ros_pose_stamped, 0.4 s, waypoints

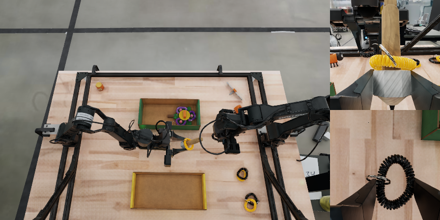R -5 -222 105, 0 33 -94, 100 4 1, 39. L -46 -69 120, -3 -100 -4, -100 3 0, 36. Camera -301 6 1047, 41 1 -91, 0 -100 -1
right_pose: {position: {x: -0.0052, y: -0.2220, z: 0.1052}, orientation: {x: -0.683, y: -0.711, z: -0.121, w: 0.117}}
right_gripper: {position: 0.0388}
left_pose: {position: {x: -0.0464, y: -0.0691, z: 0.1201}, orientation: {x: 0.501, y: -0.518, z: 0.484, w: 0.497}}
left_gripper: {position: 0.0358}

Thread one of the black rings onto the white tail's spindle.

right_pose: {position: {x: -0.0222, y: -0.1904, z: 0.1807}, orientation: {x: -0.602, y: -0.752, z: -0.197, w: 0.181}}
right_gripper: {position: 0.0000}
left_pose: {position: {x: -0.0463, y: -0.0691, z: 0.1202}, orientation: {x: 0.501, y: -0.517, z: 0.485, w: 0.497}}
left_gripper: {position: 0.0000}
